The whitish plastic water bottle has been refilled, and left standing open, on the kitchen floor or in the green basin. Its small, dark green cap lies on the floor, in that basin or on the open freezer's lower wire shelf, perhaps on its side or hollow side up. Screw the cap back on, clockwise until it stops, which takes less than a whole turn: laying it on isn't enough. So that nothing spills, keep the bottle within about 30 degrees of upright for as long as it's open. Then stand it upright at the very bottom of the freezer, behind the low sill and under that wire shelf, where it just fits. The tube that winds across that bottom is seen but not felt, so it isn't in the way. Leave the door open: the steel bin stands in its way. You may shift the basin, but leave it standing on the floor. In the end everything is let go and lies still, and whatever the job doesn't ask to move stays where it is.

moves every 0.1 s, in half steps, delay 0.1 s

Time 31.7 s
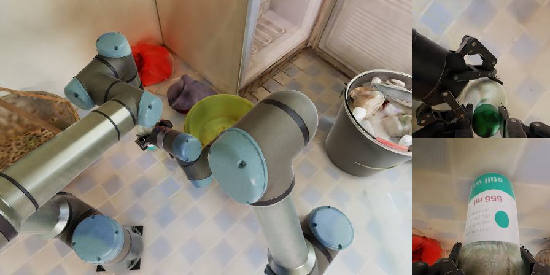C560 R442707375441559555432501426067 L445684372500600500401500516032

L500506500498492500490
L500506500500490500490
L500506500500488500490
L500508498500488500490
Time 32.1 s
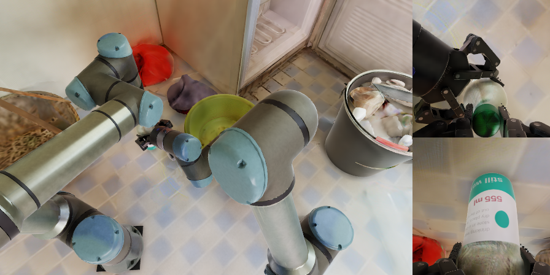C560 R442707375441559555432501426067 L445685373500600500401500510032

L500500500500500500490
L500500500500500500490
hold
hold
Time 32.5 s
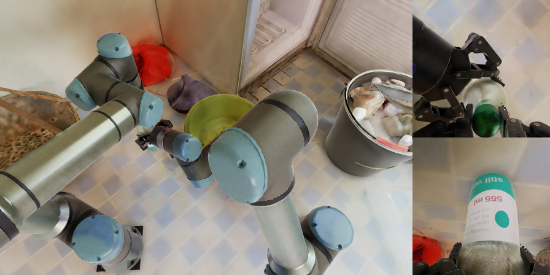C560 R442707375441559555432501426067 L445685373500600500400500508032

hold
hold
L500500500500516500490
L500502500500530500490
L500502500500544500490
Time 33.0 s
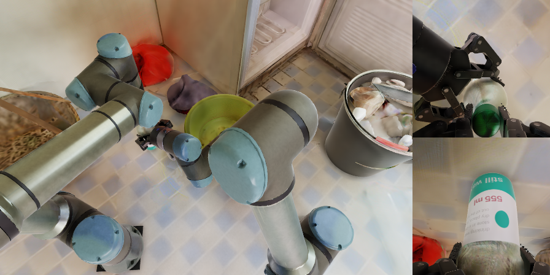C560 R442707375441558555432501426067 L445685373500600500401500512032

L500504500500542500490
L500504500500544500490
L500504500500542500490
L500504500500544500490
